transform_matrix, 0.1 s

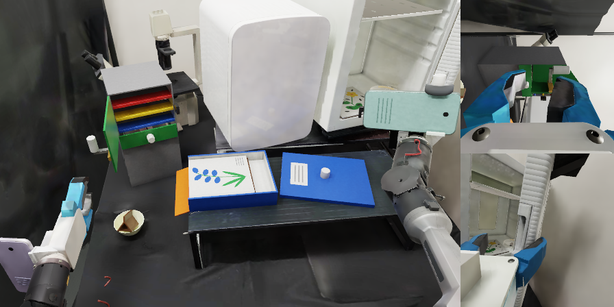R 378 -464 394, 80 -59 14, -60 -77 21, 110. L 359 301 224, 100 7 1, -1 1 100, 40. Camera -219 32 744, 79 -9 -61, -12 -99 -1
right matrix: 0.013 -0.603 0.798 0.378 0.255 -0.769 -0.586 -0.464 0.967 0.211 0.144 0.394; gripper: 0.110
left matrix: -0.072 -0.008 0.997 0.359 0.997 0.007 0.072 0.301 -0.008 1.000 0.007 0.224; gripper: 0.040

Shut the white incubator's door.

right matrix: -0.089 -0.434 0.896 0.419 0.152 -0.895 -0.419 -0.414 0.984 0.099 0.146 0.402
left matrix: -0.074 -0.001 0.997 0.360 0.997 0.009 0.074 0.302 -0.009 1.000 0.000 0.222
